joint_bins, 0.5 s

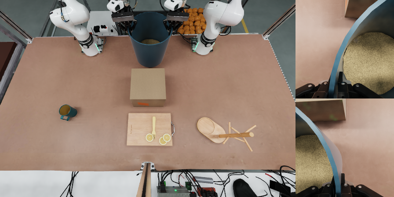R joints 18 -44 51 -141 31 116 50, 119 -110 299, 15 8 -98, 1 -100 -8, 11. L joints -26 -53 -44 -151 -31 113 -48, 116 171 296, 15 -9 -99, 0 -100 9, 11. Camera 827 30 938, -34 -2 -94, 0 100 -2

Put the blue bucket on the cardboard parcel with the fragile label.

128 128 128 128 128 128 128 1 129 126 127 127 126 129 130 1
